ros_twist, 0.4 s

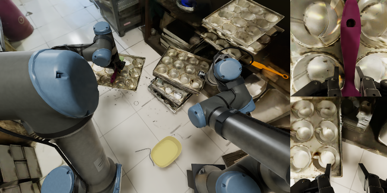R 491 -325 384, 44 -23 -87, -47 -88 0, 43. L 609 207 304, 1 -2 -100, 19 98 -2, 27. Camera 76 1 1007, 44 2 -90, 3 -100 -1

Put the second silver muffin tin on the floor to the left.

right_twist: {linear: {x: 0.000, y: 0.000, z: 0.000}, angular: {x: 0.00, y: 0.00, z: 0.00}}
right_gripper: {position: 0.044}
left_twist: {linear: {x: -0.063, y: 0.068, z: -0.011}, angular: {x: 0.00, y: 0.00, z: 0.06}}
left_gripper: {position: 0.001}
